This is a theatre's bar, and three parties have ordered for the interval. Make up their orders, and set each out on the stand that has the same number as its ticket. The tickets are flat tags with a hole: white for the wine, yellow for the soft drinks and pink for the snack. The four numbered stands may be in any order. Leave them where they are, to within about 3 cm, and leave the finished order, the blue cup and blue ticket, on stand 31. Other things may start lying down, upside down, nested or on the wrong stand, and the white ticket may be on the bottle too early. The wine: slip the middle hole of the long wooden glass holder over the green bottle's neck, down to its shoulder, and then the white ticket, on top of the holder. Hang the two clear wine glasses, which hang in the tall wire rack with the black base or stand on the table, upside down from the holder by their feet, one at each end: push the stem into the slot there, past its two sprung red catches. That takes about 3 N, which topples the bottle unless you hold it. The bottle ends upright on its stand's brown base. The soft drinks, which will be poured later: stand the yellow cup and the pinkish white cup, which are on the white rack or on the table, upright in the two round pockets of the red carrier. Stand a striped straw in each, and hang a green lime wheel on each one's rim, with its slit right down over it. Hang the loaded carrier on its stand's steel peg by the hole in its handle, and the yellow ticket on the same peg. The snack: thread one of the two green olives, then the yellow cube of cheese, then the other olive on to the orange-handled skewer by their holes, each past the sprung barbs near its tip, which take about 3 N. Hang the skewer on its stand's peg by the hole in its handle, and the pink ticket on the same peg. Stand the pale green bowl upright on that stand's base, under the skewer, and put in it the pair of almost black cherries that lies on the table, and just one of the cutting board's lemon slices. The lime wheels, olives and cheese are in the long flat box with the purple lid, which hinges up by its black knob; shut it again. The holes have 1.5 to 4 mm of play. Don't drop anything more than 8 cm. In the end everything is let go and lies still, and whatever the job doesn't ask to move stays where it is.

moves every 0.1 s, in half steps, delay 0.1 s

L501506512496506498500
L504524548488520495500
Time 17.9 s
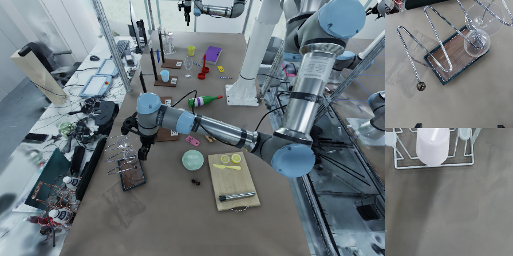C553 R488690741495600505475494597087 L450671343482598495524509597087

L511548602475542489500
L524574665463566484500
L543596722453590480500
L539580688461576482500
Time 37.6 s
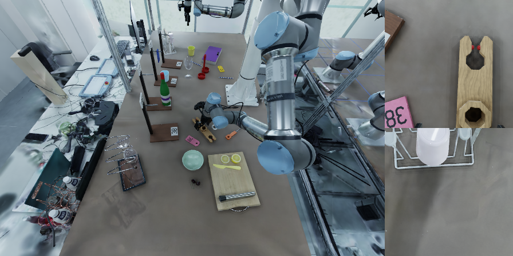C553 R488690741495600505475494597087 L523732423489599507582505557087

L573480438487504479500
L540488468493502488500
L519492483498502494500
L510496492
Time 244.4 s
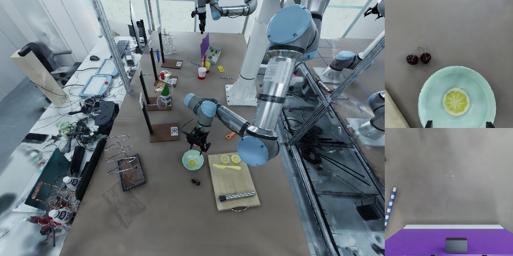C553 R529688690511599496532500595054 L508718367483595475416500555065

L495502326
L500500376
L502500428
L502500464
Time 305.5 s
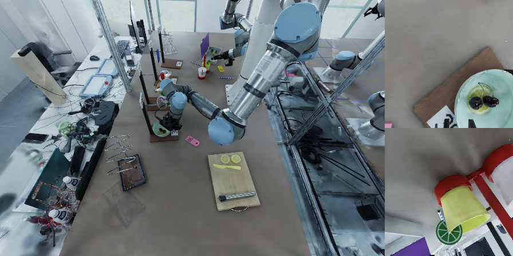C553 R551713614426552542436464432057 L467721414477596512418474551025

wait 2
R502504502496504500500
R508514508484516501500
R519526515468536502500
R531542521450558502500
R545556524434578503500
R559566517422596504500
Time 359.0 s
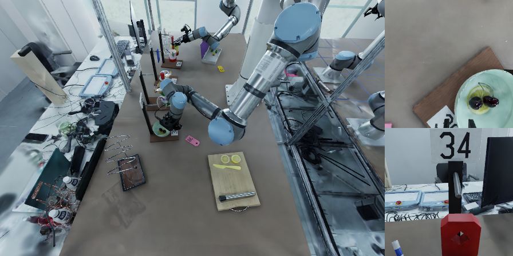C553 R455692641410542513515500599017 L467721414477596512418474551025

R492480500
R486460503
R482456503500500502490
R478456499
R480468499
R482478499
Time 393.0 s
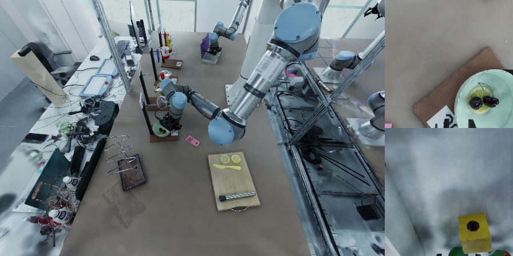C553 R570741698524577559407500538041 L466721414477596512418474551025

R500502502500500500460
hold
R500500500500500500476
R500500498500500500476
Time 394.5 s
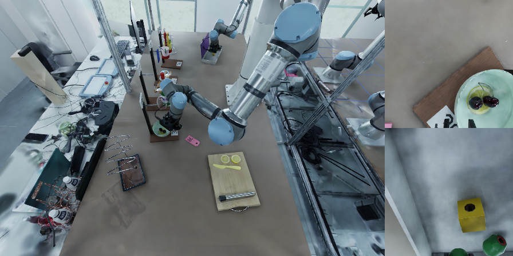C553 R570733697524577560407500538024 L466721414477596512418474551025

R484362463
R486376467
R491412476
R493442484
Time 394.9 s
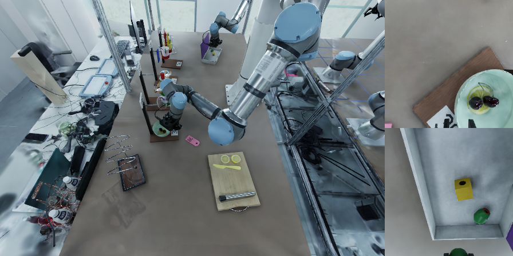C553 R568717693524577560407500538024 L466721414477596512418474551025

R498468490
R498482496
R500490496
R500494498
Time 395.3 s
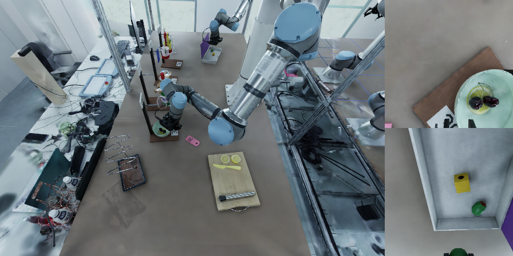C553 R567712692524577560407500538024 L466721414477596512418474551025

R500496498
hold
hold
hold
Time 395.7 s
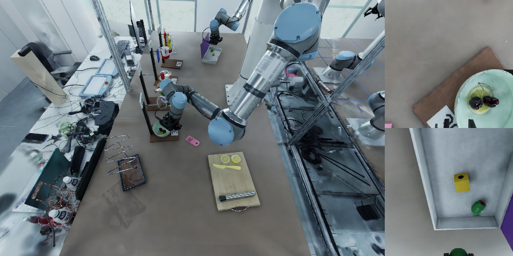C553 R567711691524577559407500538024 L467721414477596512418474551025

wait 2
L516510505
L559532519500506496500
L628562540498512490500
L707588558497520482500
L685576549497516484500
L743580552495522480500
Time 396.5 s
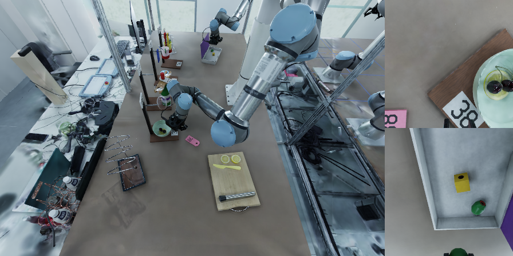C553 R567711691524577559407500538024 L479727418480597512419477554025

L795574548495526476500
L746556536497522480500
L792542528497526476500
L717524515497520482500
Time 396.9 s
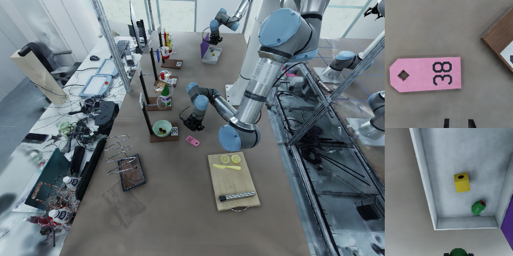C553 R567711692524577559407500538024 L510736424490599512423485562025

L757506505497524478500
L780486494499528476500
L728482491499522480500
L735462480499524480500
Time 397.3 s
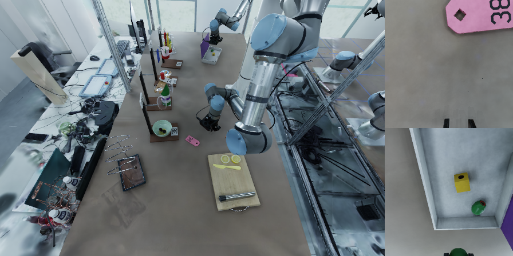C553 R567711692524577559407500538024 L545738425502599512430493571025

L719448473499524480500
L699442470501522480500
L657446472501518484500
L603460479501512488500
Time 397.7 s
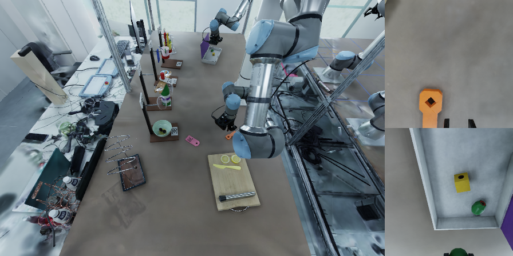C553 R567711692524577559407500538024 L567733423510599511436498576025

L559474485500508494500
L530486493
L514494495
L508496498
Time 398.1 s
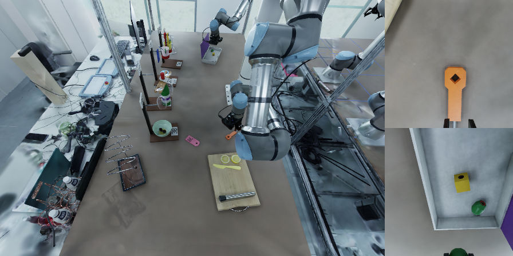C553 R567711692524577559407500538024 L577729421514598511439500579025

L504498498
hold
hold
hold
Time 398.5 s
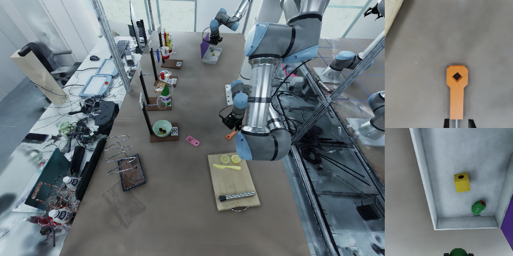C553 R567711692525577559407500538024 L578729421514598511439500579025

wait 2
L496512498500500500516
L494524496500500500516
L492532494500500500516
L492540494500500500516
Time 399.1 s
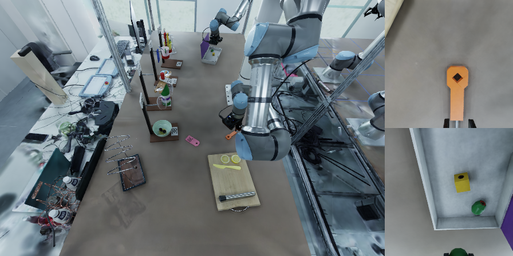C553 R567711692525577559407500538024 L577730421514598511439500579031

L494544494500500500505
L494548496
L496550496
L496548496
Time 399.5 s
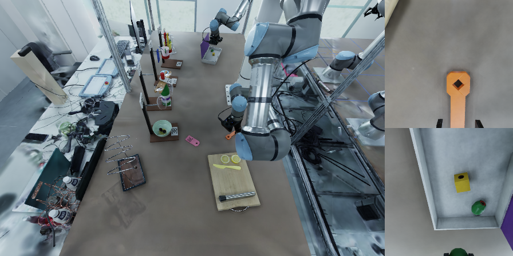C553 R567711692524577559407500538024 L577735420514599510439500579041

L498548500
L500548504
L502548506
L502536506
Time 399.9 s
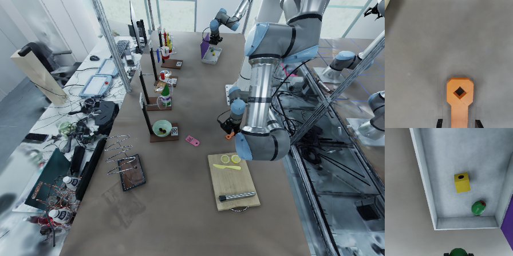C553 R567711691524577559407500538024 L576741419514599510439500579041

L502526504
L502514504500500500460
L502508504500500500460
L500504504502500500460
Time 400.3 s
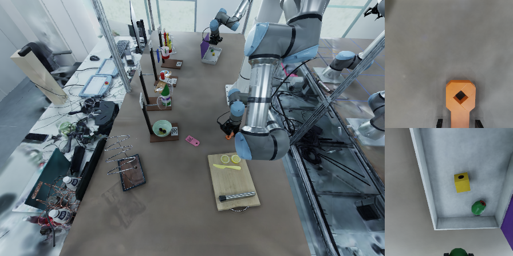C553 R567711691524577559407500538024 L577744420514599510439500579041

L500502502
L500502502502500500471
L500502500500500500478
L500502500500500500478
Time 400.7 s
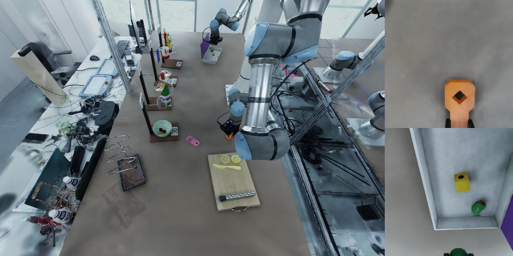C553 R567711691524577559407500538024 L577744420514598511439500579022

L500502500500500500478
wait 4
L500478500
L500456500
L500414500
L500380498
L500354498
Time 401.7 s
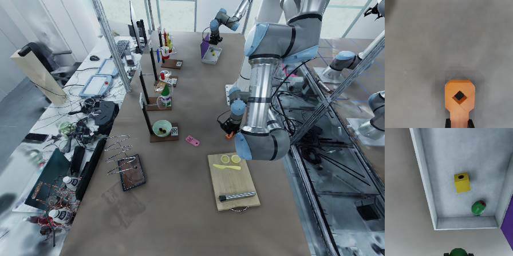C553 R567711691524577559407500538024 L577740420514598511439500579022

L500338496
L500330496
L498326496
L498346494
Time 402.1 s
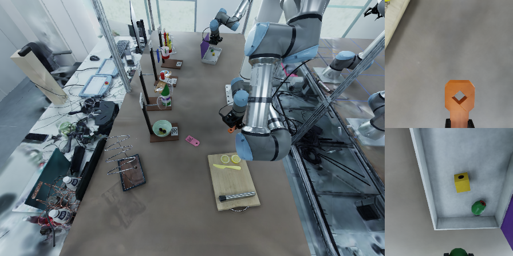C553 R567711691524577559407500538024 L577722420514598511439500579022

L498364496
L500404496
L500438498
L500464498
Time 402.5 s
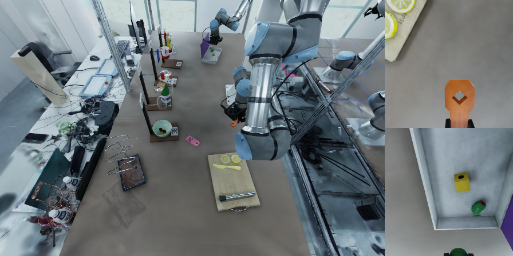C553 R567711691524577559407500538024 L576705420514598511439500579022

L500482498
L500490500
L500494500
hold
